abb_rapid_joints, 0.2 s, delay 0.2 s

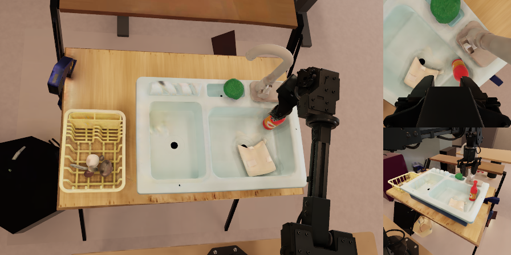R joints -15 13 -16 0 90 -58, 354 -95 171, 2 -1 -100, 68 -73 2, 34. Camera 158 244 775, 25 -22 -94, -10 -97 20
MoveAbsJ [-15.2,12.7,-16.2,0.2,90.3,-58.4], vmax, fine, tool0;
g_MoveTo 34.4;

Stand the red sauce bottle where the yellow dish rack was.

MoveAbsJ [-18.8,15.9,-19.7,0.6,91.8,-65.4], vmax, fine, tool0;
g_MoveTo 35.9;
